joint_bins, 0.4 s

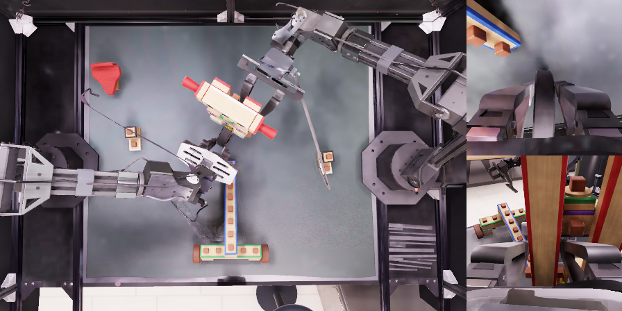R joints -42 21 6 70 90 -119, 113 -39 202, -82 51 -27, 53 85 1, 31. L joints -6 17 19 38 48 86, 60 28 60, 45 -24 -86, 47 88 0, 23. Camera 0 -1 846, 4 -1 -100, -1 -100 1

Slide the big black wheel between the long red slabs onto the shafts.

128 130 130 128 127 124 0 128 129 128 127 128 128 0
